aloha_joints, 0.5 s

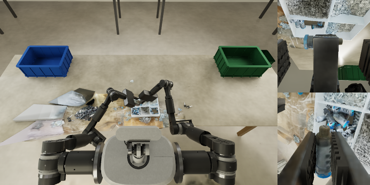R joints -56 102 87 -75 28 108 8, 542 -27 135, -10 56 -82, 15 -81 -57, 11. L joints -114 -102 127 -98 -32 86 -150, 536 3 156, 12 -69 -71, 98 17 0, 56. Camera -146 1 1275, 57 -1 -82, 0 -100 1
[-1.988, -1.782, 2.223, -1.708, -0.565, 1.505, -2.610, 0.71, -0.977, 1.781, 1.514, -1.303, 0.495, 1.882, 0.148, 0.14]

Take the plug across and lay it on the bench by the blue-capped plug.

[-1.991, -1.789, 2.258, -1.637, -0.559, 1.434, -2.602, 0.69, -0.976, 1.781, 1.512, -1.303, 0.499, 1.882, 0.148, 0.00]
